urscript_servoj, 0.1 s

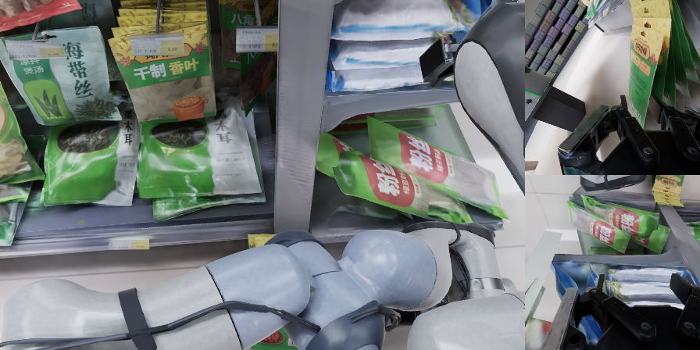R joints 3 -70 1 -148 -3 106 2, 289 -252 667, 47 -3 -88, -3 100 -4, 88. L joints -69 87 -9 -48 33 62 66, 239 -128 90, 12 96 -25, 60 -27 -75, 37. Camera -212 59 1130, 62 -6 -78, -10 -100 0
servoj([0.0603, -1.2258, 0.0091, -2.5774, -0.0490, 1.8428, 0.0318]) # right
rq_move(0) # right
servoj([-1.2043, 1.5206, -0.1557, -0.8358, 0.5708, 1.0748, 1.1516]) # left
rq_move(147) # left

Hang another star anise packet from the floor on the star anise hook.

servoj([-1.2609, 1.6080, -0.1196, -0.7141, 0.6269, 1.0118, 1.2376]) # left
rq_move(146) # left
